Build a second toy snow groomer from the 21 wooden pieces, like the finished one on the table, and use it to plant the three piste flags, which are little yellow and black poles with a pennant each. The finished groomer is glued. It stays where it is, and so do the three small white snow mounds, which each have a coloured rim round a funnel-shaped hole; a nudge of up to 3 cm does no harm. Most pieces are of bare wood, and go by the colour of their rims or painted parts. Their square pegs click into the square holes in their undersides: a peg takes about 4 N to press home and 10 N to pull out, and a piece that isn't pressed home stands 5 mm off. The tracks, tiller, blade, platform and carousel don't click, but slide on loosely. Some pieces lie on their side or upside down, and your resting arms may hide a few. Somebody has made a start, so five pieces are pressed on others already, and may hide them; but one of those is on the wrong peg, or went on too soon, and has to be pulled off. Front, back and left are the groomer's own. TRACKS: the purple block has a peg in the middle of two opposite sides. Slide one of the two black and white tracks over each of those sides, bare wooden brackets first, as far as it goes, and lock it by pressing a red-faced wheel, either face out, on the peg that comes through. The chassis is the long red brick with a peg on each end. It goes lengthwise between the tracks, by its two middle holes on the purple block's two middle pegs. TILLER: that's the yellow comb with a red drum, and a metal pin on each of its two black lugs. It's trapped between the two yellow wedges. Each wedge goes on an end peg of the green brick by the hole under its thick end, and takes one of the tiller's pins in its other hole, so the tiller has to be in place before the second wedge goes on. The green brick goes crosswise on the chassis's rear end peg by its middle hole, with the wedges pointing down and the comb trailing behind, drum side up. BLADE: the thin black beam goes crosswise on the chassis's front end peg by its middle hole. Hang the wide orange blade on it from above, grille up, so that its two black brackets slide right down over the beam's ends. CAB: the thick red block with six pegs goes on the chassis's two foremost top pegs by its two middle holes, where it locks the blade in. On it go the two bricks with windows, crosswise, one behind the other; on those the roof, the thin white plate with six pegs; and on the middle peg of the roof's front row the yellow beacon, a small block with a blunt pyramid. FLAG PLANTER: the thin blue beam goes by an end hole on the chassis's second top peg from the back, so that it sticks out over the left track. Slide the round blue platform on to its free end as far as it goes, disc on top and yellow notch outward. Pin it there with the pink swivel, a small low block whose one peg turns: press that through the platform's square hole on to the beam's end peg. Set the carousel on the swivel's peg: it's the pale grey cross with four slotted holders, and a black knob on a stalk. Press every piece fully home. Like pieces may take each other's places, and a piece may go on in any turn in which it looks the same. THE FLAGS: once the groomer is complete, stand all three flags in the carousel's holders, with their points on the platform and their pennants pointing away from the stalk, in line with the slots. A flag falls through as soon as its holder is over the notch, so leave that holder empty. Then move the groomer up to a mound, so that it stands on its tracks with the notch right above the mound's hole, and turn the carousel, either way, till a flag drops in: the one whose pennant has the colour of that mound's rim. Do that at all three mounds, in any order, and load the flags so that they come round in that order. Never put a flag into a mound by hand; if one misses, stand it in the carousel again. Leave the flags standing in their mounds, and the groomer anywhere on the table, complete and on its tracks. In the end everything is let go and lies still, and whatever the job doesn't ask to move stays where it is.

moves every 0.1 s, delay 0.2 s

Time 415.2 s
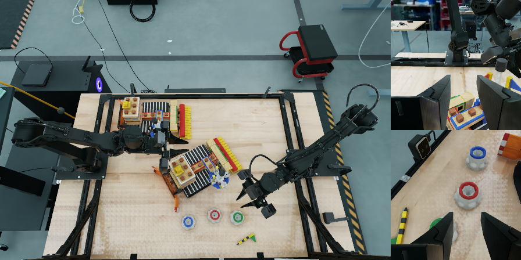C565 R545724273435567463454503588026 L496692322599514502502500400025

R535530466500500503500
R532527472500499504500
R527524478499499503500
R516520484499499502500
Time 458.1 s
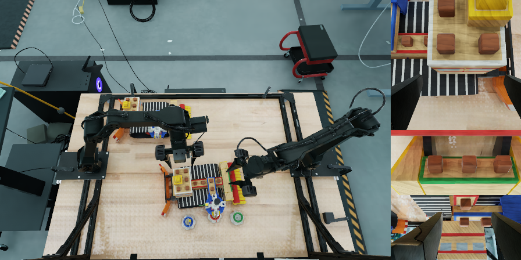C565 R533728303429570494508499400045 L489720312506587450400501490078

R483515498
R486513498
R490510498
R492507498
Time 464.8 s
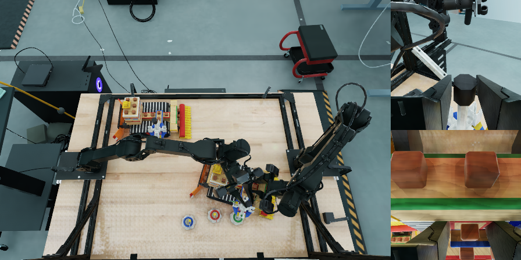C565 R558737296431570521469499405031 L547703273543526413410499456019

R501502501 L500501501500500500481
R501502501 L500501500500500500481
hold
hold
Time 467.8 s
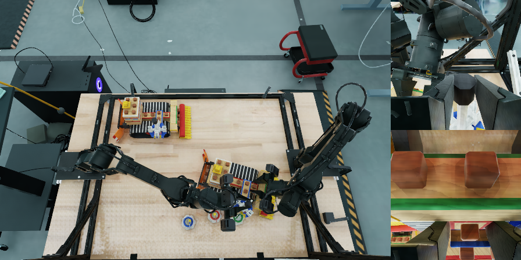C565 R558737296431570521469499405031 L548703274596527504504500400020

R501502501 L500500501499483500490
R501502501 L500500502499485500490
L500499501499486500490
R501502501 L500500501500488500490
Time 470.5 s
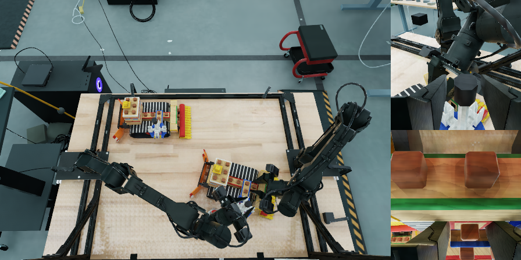C565 R558737296431570521469499405031 L548703275585527545546500411034

R501502501
R501502501
R501502501 L495498497
R501502501 L490497495
R501502501 L482495491
R501502501 L477493488
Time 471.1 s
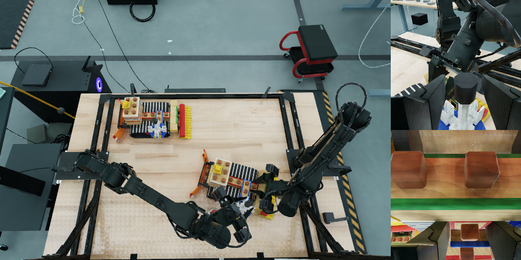C565 R558737296431570521469499405031 L547703275585527545546500411035

R501502501 L486495493
R501502501 L495498497
R501502501
R501502501
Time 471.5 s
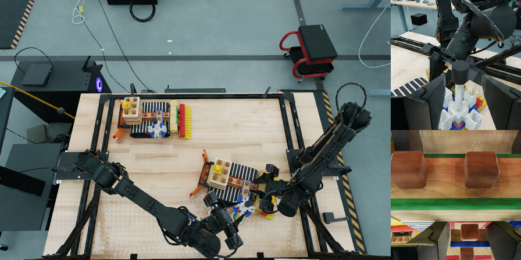C565 R558737296431570521469499405031 L540701271586527544546499411035

R501502501
R501502501
R501502501
R501502501
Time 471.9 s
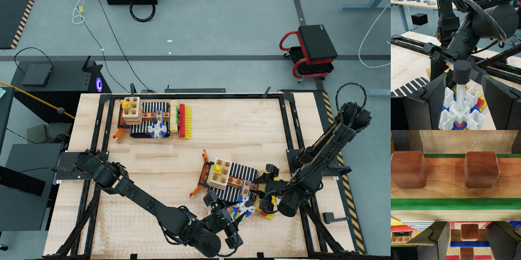C565 R558737296431570521469499405031 L540701271586527544546500411035

R501502501
R501502501
R501502501
R501502501
R501502501
R501502501
R501502501501500499514 L488491500
R501502501501500499514 L476482501
R506496499501500499513 L466482503
R511489496 L462487505
R518481494 L467492507
R522477493 L474493506500500501500
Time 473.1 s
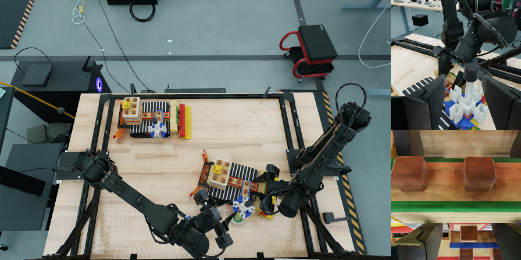C565 R560736296432570522469500405044 L530695272586526544546500411035

R526475498 L487496503
R529476503499500499500 L496499501
R531478510
R532480514
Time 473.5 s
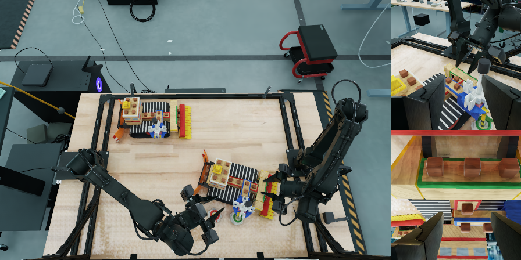C565 R569728295433571522469500405044 L522692274585527544546500411035

R527484514
R521485512501500501500
R510491506
R503496501
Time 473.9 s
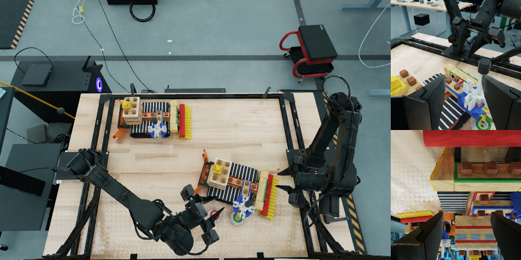C565 R581720299433571522469500405044 L522692274585527544546500411035

hold
hold
hold
hold
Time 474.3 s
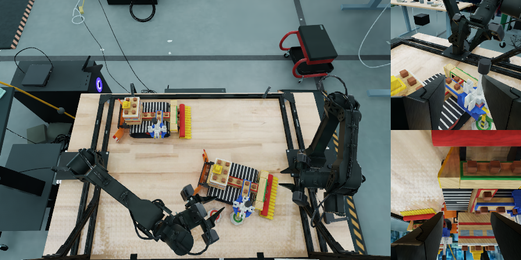C565 R583719300433571522469500405044 L522692274585527544546500411035

hold
hold
hold
hold
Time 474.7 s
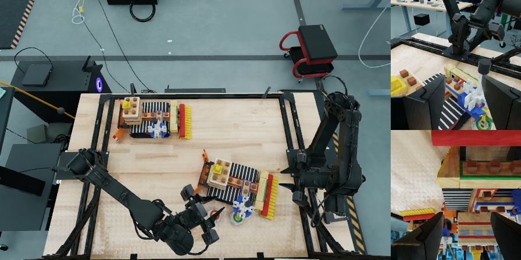C565 R583719300433571522469500405044 L522692274585527544546500411035

hold
hold
hold
hold
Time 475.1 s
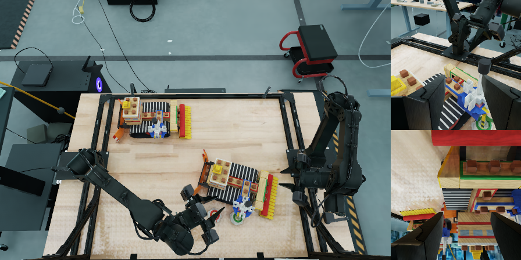C565 R583719300433571522469500405044 L522692274585527544546500411035

hold
hold
hold
hold
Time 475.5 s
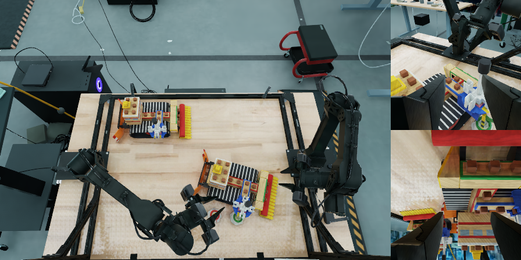C565 R583719300433571522469500405044 L522692274585527544546500411035

done
